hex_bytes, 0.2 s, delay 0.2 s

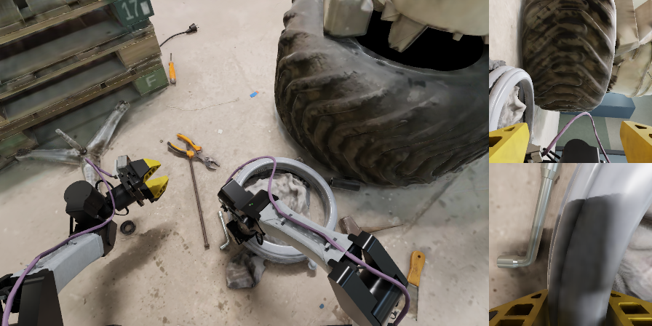R -11 780 217, -17 98 8, 79 9 60, 33. L -227 620 325, 78 3 63, -4 -100 8, 66. Camera 839, -1 87 50, 100 1 0

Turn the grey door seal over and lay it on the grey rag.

8367F680C800800800C20800800800800800800508
